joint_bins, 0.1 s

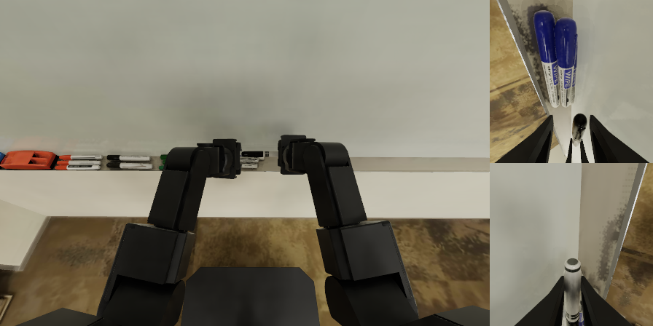R joints -13 -4 9 -91 -109 -69 -19, 562 -90 73, 54 11 -83, -84 0 -55, 17. L joints 12 3 -10 90 112 67 3, 549 45 74, 50 -40 -77, 84 0 55, 39. Torso joints 0. Base. Camera 218 26 622, 50 0 -87, 0 -100 0

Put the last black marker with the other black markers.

128 124 129 131 128 130 125 7 128 128 128 128 128 128 128 96 128 128 128 128
